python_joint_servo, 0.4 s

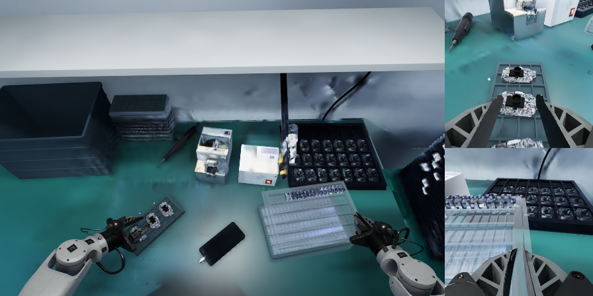R joints -158 -24 125 -106 65 -3 5, 397 -440 115, 87 12 -47, 13 -99 0, 10. L joints 119 -22 -89 -95 -47 -1 -32, 399 305 69, 63 -57 -53, -67 -74 1, 43. Camera 67 6 995, 58 1 -82, 0 -100 -2
right.servo_j([-2.763, -0.423, 2.182, -1.850, 1.140, -0.045, 0.086])
right.gripper.move(0.010)
left.servo_j([2.074, -0.389, -1.549, -1.664, -0.825, -0.012, -0.555])
left.gripper.move(0.043)

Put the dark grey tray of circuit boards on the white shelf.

right.gripper.move(0.000)
left.servo_j([2.011, -0.429, -1.480, -1.606, -0.780, -0.046, -0.577])
left.gripper.move(0.058)
